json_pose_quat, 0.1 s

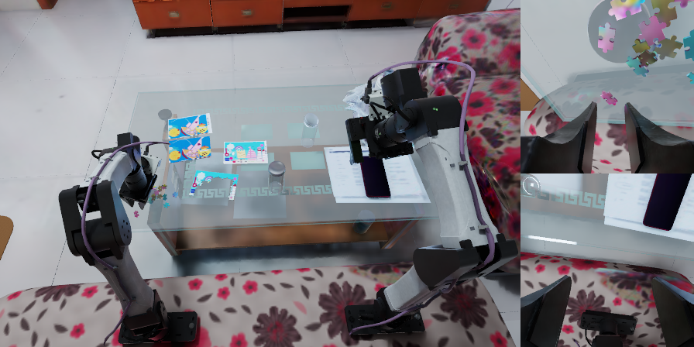R 326 -253 287, 48 7 -87, 15 -99 0, 85. L 354 411 36, 13 17 -98, -25 -95 -20, 29. Camera -110 26 879, 56 -1 -83, -3 -100 -1
{"right": {"position": [0.326, -0.253, 0.287], "rotation": [0.018, -0.965, -0.071, -0.252], "gripper": 0.085}, "left": {"position": [0.354, 0.411, 0.036], "rotation": [0.093, -0.986, 0.130, -0.053], "gripper": 0.029}}

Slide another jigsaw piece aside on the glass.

{"left": {"position": [0.375, 0.388, 0.044], "rotation": [0.010, -0.942, 0.327, -0.075]}}
